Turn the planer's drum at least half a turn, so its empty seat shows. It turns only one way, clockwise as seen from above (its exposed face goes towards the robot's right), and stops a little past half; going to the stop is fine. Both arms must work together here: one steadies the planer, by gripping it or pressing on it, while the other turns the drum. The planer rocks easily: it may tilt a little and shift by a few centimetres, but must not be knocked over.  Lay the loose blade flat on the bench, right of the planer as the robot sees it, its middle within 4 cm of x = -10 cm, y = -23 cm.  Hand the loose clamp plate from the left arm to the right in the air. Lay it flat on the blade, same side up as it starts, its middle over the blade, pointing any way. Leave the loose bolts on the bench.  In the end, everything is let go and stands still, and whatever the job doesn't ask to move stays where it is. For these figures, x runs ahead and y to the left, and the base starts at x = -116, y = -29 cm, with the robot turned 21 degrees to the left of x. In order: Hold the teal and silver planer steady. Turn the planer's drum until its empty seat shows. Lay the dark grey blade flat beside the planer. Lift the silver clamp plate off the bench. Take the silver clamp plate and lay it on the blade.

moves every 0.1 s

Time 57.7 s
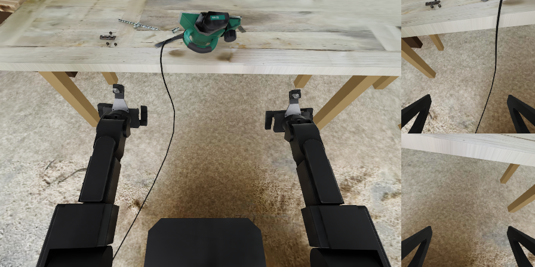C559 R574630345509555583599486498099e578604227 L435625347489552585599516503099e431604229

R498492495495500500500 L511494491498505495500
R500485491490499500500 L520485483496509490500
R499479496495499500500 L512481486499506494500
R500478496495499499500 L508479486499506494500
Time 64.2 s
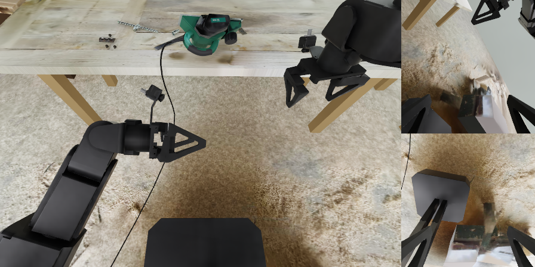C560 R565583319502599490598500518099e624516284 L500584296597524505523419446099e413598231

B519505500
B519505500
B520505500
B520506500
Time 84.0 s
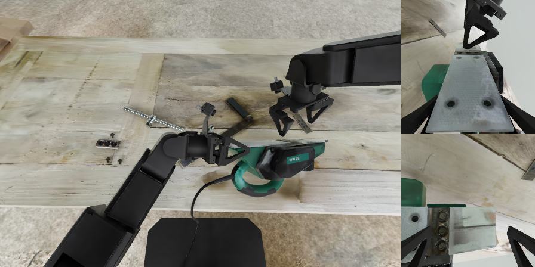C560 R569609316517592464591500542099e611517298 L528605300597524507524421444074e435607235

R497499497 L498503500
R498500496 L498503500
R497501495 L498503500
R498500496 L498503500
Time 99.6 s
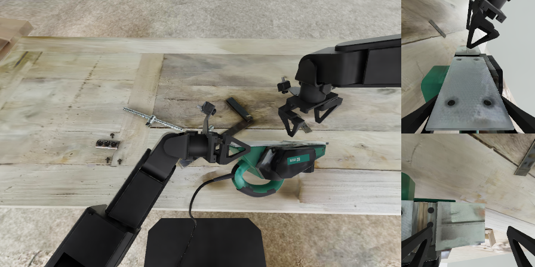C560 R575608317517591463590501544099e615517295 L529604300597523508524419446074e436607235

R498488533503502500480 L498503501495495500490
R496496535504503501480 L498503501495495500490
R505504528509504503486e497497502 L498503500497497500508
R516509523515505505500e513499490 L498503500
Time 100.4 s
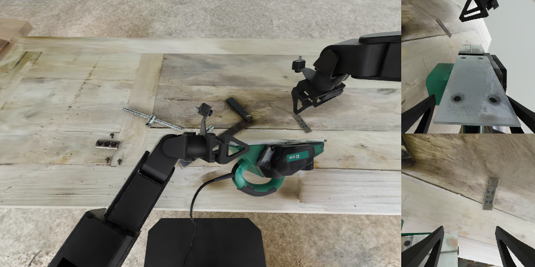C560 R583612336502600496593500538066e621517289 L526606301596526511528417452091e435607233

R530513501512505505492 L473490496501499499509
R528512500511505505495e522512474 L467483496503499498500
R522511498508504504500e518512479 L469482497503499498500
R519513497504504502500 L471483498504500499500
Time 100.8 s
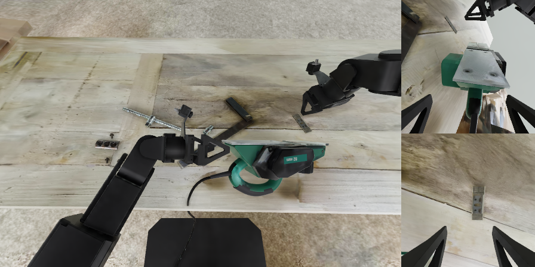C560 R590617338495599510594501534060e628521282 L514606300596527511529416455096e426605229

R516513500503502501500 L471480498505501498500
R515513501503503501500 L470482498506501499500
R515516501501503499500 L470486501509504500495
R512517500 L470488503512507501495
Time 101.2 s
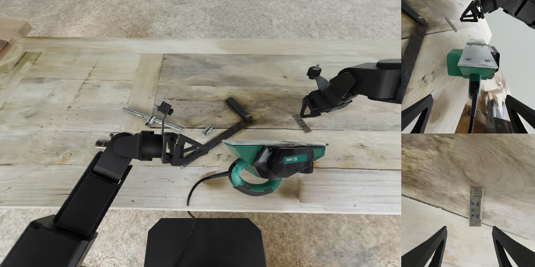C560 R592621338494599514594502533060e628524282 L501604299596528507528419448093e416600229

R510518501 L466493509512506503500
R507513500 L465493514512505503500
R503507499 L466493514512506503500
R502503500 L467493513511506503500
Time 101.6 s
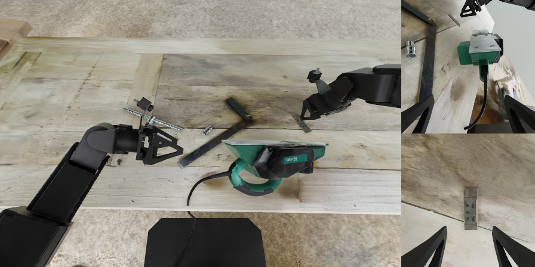C560 R594625339494599514595501532060e628526282 L486605302594533502527429435091e406594232

R503502499 L478493511508504501500
R503502499 L479493510509504501491
R503502499 L475493509511506501491
R503502499 L466493513512506503500e474475518
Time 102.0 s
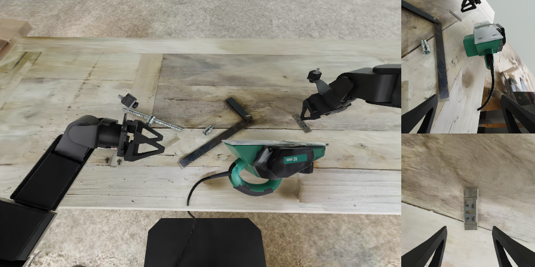C560 R594625339494599514595501532060e628526282 L477606303593536498524436427082e401590235

R503502499 L476493512509504502500e478478516
R503502499 L479496508507506503500
R502502499 L481496505509508501500
R502502499 L474497509510508502500
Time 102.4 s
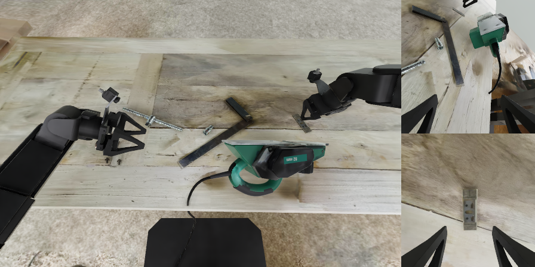C560 R594625339495599514595501532060e628526282 L463606308591542496521448417082e393581241

L480495509508505502500e486480514
L481497509507504502492e486479515
L476499504510509503492
L470499510510508503500
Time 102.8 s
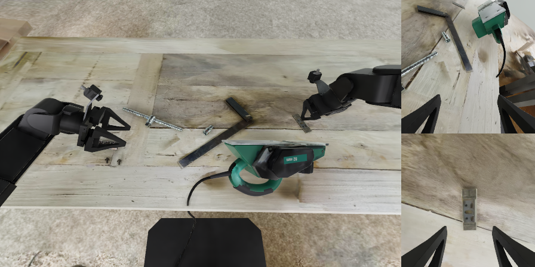C560 R595625339495599514595501532060e628526282 L450607310588547494516458411074e388574246

L482497509507504501500
L482497509507504501500
L478498506510508502500e494481519
L470497513510507503500e493476524
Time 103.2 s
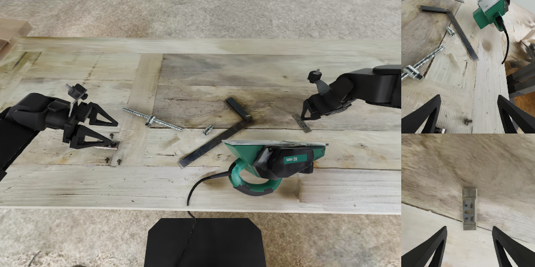C560 R595625339495599514595501532060e628526282 L440607313585551493511468406074e385568251

L477496509506505503500
R500483500 L482482508506504502491
R500483500 L495482502505506500491
R496486503e507501491 L499485504505505500500
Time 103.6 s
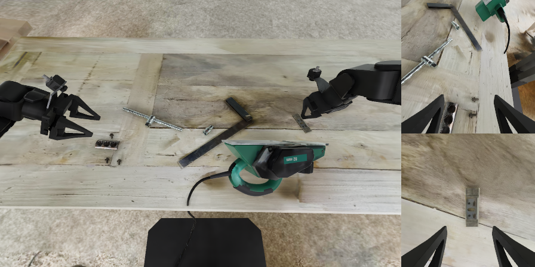C560 R593621339495599513594500533060e628525282 L430603316582556494511473404065e382560255

R502498501e507509491 L507500500503505499500e499508504
R503509499 L513509497502505497500e503517503
R502514496e504517495 L515512498502505497500
R501514497e504517495 L514513498502505498500
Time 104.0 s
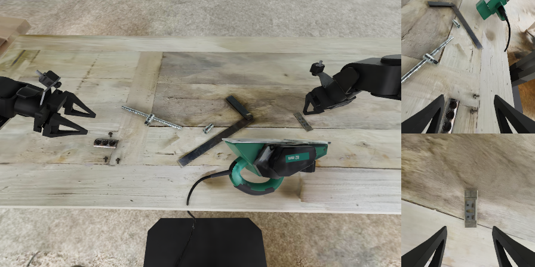C559 R593616340495599514595500532060e628521280 L428599318582556492510473404065e379555257

R501514497e504517495 L514511499503504498500e503518503
R502516497e503516496 L514510500504504497500e505519502
R503494495 L502486503506505498500
R504487501e508499490 L499489501506506500500e501513502
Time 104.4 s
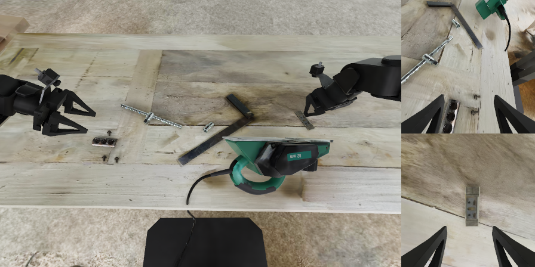C560 R589617339496599513594500534060e626525280 L423599316582557494510475404065e376558255

R502494504503501502500e507505491 L500494501506506500500e503519501
R500506497 L515509498503505497500
R500507496 L520512496501506496500
R502507496 L517509497502506496500
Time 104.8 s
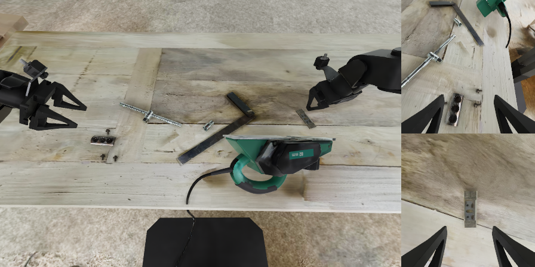C561 R593614338495599514594500533060e630524277 L425596315581558493509476403065e380558253

R501509497e505515493 L513509497503505498500e501516503
R502511499e504517494 L512510499504504498500e501518503
R501513499 L510511499503504498500e501518502
R503518497e502516498 L509513499503504498500e503519501
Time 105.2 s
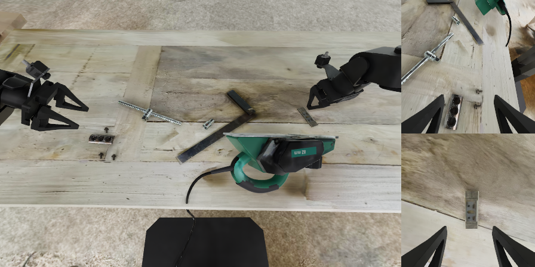C560 R590615335494599514594501533060e628526273 L423599312581558492508476403065e377560251

R503498497e506508491 L497492503506503502500e494500501
R503494498e507507490 L497491502506504502500e494498502
R501495499 L501489502506504500500
Re504507494 L509499500504505499500e498507504
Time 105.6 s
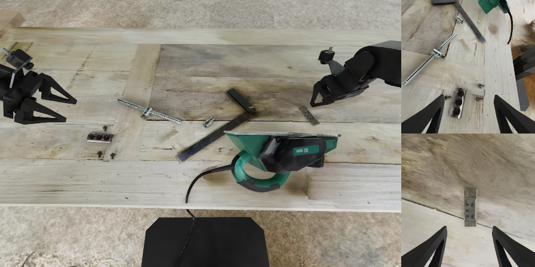C561 R592606334495599514594500533060e631520270 L420588312580560496510480403065e376550249

R501503498 L513506498502506498500
R501502498 L514502499503506496500
R502503499e504508494 L512503500504506498500e499512505
R502505501e503509496 L508506498503505499500e499513503
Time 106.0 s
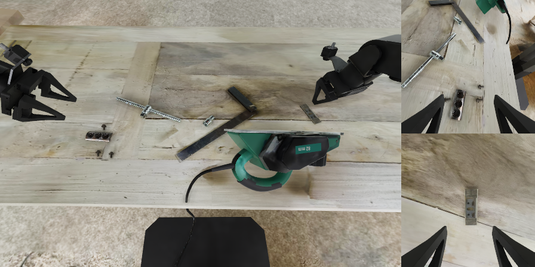C560 R595606339494599514594501534060e635523275 L424589317580559494508480402065e379551254

R502508499e503513495 L510508498503505498500e499514504
R503510496e504516494 L511507499503505498500e500515504
R502511497e504517494 L511509499503505498500e500517504
R502512499e503518495 L511511498503505498500e501518503
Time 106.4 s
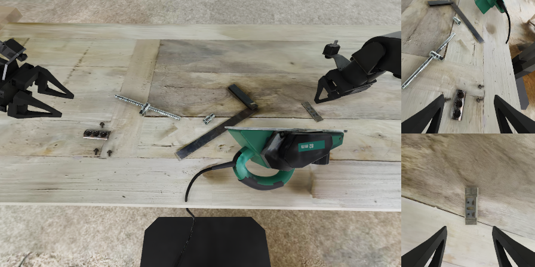C559 R593604342495599513594501535060e635521279 L423586318580559495508480402065e378548256

R501512501e503519495 L510514498503504498500e501520502
R501514499e503520495 L511514498502504498500e501521502
R503521498e502519497 L510518498502504498500e503523501
R503508497e504513494 L508504499504505498500e499511503
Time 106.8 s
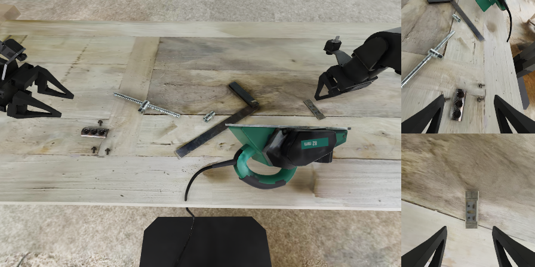C560 R590601344494599513595501533060e631519278 L419584323581559492505480402065e373547262

R503507497e504514493 L508504499503504498500e499511503
R502509499e504516494 L507507499504504499500e500514502
R502515499e502516497 L510516498502504499500e503520501
R502498497e505509492 L499497500505503503500e497502500
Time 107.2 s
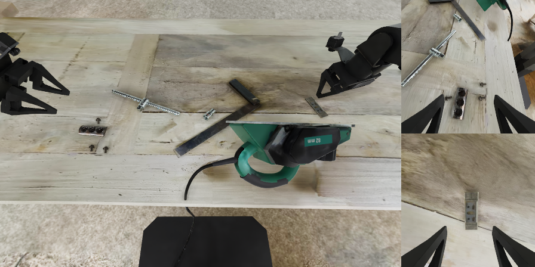C560 R591600341494599514594501533060e633521274 L420583319580559493506481402065e374546257

R503495496e505508491 L499494500505504502500e496500500
R501495499 L502490501505504500500
R502500500e504509494 L508500499504505499500e499507502
R501507497e503514494 L513509497502506498500e501514504
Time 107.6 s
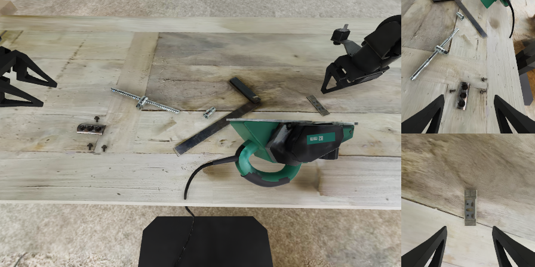C560 R593594338495599513594500533060e635517270 L418576318578562495507483402065e373539255

R501524497e501521498 L513508497502506498500e501514504
R502524499e502522497 L510506498503505499500e500513503
R503518496e502520496 L509507497503504498500e500513502
R501508497 L511504497502505497500
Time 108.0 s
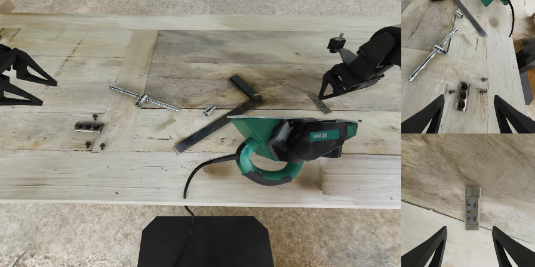C560 R593597338495599512594501534060e636521271 L418575317579562495507484402065e374538253

R501498504e502509496 L510503498502505498500e500509504
R501504501e503514495 L510506498503505499500e500511504
R502507496 L511505497502505497500
R502504499e502507496 L511504498503505498500e500510503
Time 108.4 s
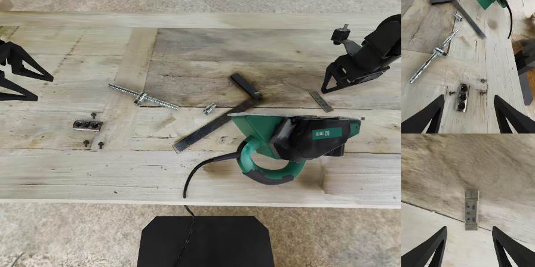C560 R592593339494599514594501534060e636520271 L418572317579562495507484401065e374535254

R502508498e502507497 L510508497502505499500e501512502
R503507496 L512505497501505497500
R503502500e502505496 L511504498503505499500e501509503
R503502498e503507495 L511502497502504497500
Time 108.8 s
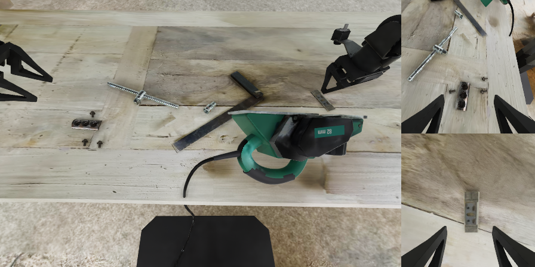C560 R590587340495599514594500534060e632513272 L414566318578562495506484401065e370529256

R501500498 L511500497502505498500
R502498498 L512500498502505498500
R502498499 L513499498502505497500
R503498499 L512499498502505498500
R503498499 L512500498502505498500
R502498499 L512499498502505498500
R502498499 L512499498502505498500
R502498499 L512499498502505498500
R502498499 L512499498502505497500
R502498499 L512499498502505497500
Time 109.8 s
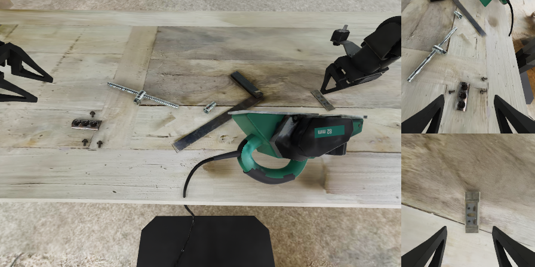C560 R590588340494599513594501534060e633513272 L415566318579561494505484401065e370529256

R503499499 L509500498502504498500
R501502501 L508503499502504500500e501507502
R500503499 L508504498501503499500
L507501498501503498500
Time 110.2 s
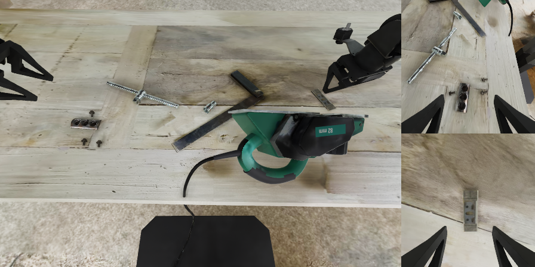C560 R590587340494599514594501533060e633513271 L415565318578562494505485401065e370529256

L507500499501503498500
L507501498501503498500
L507501498501503498500
L507501498501503498500
L507501498501503498500
L507501498501503498500
L507501498501503498500
L508501498501503499500e501504502
L507501499e501503502
L507502500e501502502
L508503500500501499500e501501503
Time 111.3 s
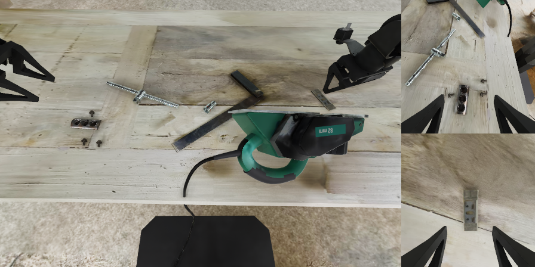C560 R590587340494599514594501533060e633513271 L417565318579561494504485401065e370529256

L508504500499501500500e501500503
L508504500e501500503
L509505501499501501500e501499504
L510504501e501497504
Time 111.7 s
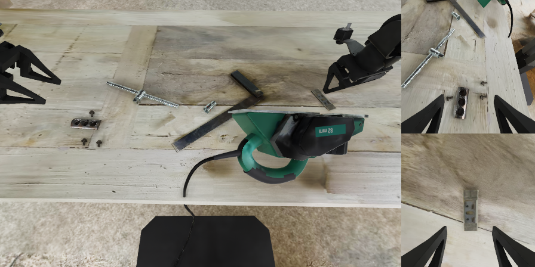C560 R590587340494599514594501533060e633513271 L418567318579561493504484401065e371529256

L509505501500501501500e501497504
L508505501499500501500e500497503
L508507502e500496503
L508508501500500501500e501496504
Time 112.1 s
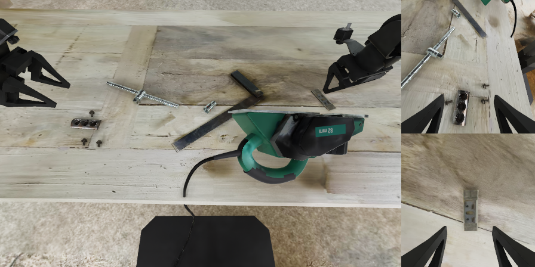C560 R590587340494599514594501533060e633513271 L422571318578562493505482402065e371527257

L506508502e500495503
L505509502500500501500e500495503
L502510503501499502500e500494503
L501511503e500494502
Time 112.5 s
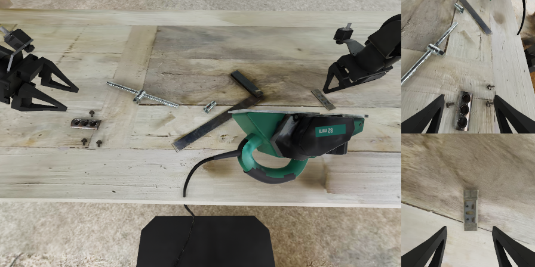C560 R590587340494599514594501533060e633513271 L423576319578563494507482402065e371525259

L500509502502499501500e500494501
L497510504503498502500e499494500
L496508501e499493500
L494509501503500502500e500493502
